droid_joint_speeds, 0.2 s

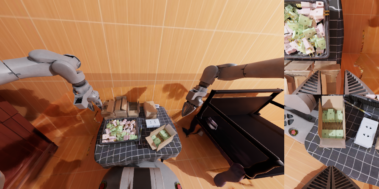R joints 72 -53 -149 -75 39 30 74, 468 -307 192, -18 29 -94, 86 51 0, 0. L joints -36 84 80 -116 15 -49 -78, 471 329 227, 26 0 -97, -15 99 -4, 46. Base. Camera 39 23 649, 83 -2 -55, 0 -100 4

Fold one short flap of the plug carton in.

[0.00, 0.01, 0.00, 0.01, 0.02, 0.00, 0.00, 1.00, 0.00, 0.00, 0.00, 0.00, 0.00, 0.00, 0.00, 0.62, 0.000, 0.000, 0.00]
